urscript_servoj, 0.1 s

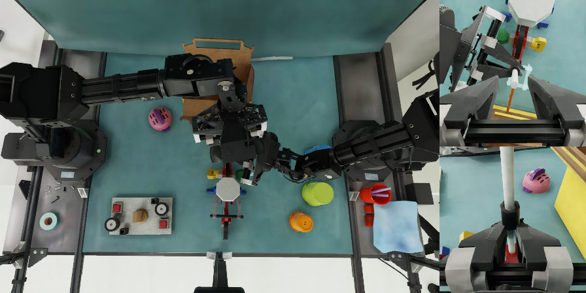R joints 17 10 49 44 -47 -24, -23 -24 119, 25 91 -32, 97 -26 3, 5. L joints 5 24 -30 -19 92 83, -23 -26 239, -31 -8 -95, -18 98 -2, 34. Camera -152 -1 784, 21 0 -98, 0 -100 0
servoj([0.2962, 0.1673, 0.8609, 0.7632, -0.8158, -0.4175]) # right
rq_move(235) # right
servoj([0.0920, 0.4194, -0.5212, -0.3247, 1.6112, 1.4565]) # left
rq_move(126) # left

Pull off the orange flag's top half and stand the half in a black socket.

rq_move(255) # right
servoj([0.0856, 0.4184, -0.5166, -0.3237, 1.6063, 1.4528]) # left
rq_move(255) # left
